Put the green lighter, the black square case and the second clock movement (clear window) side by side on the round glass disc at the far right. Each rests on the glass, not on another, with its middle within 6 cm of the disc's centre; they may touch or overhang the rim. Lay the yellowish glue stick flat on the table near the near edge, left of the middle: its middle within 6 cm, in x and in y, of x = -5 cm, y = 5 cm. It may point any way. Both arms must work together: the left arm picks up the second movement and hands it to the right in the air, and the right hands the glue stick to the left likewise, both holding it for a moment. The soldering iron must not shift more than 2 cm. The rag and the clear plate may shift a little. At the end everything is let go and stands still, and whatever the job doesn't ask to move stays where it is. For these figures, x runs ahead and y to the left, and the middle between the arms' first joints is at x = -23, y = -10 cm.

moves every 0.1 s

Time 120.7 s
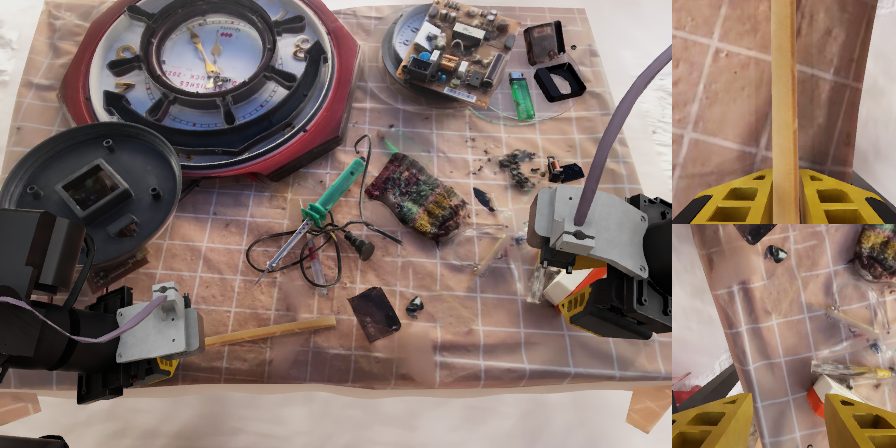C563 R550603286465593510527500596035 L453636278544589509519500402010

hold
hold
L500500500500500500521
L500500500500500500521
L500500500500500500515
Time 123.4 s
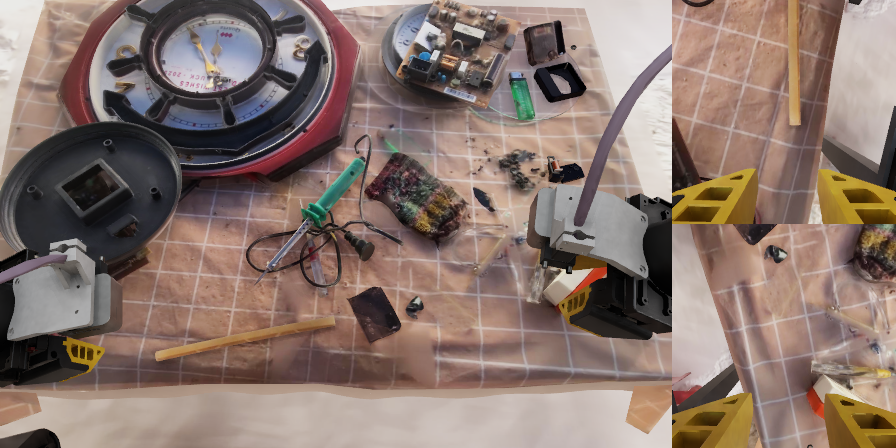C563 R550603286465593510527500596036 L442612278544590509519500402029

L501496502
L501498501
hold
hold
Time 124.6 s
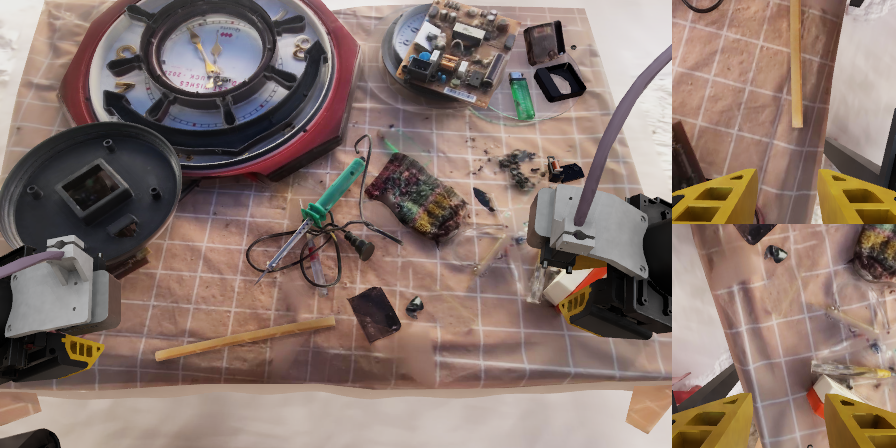C563 R550603286465593510527500596036 L443611278544589509519501402029

hold
hold
hold
hold
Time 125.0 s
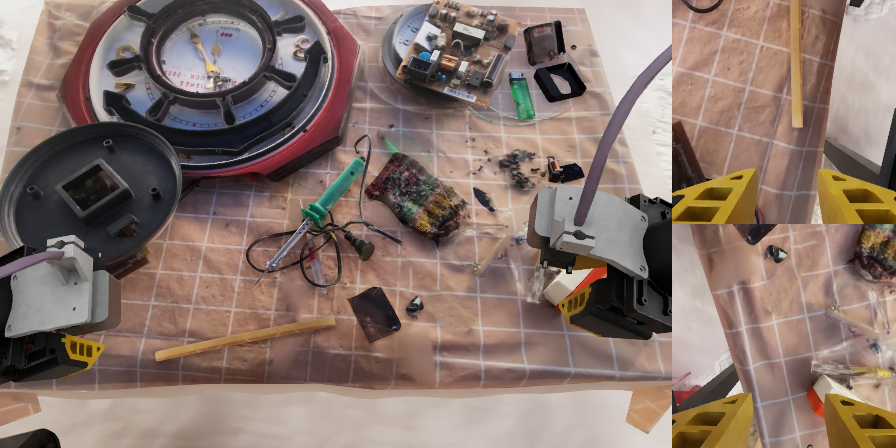C563 R550603286465593510527500596036 L443611278544589509519501402029

done
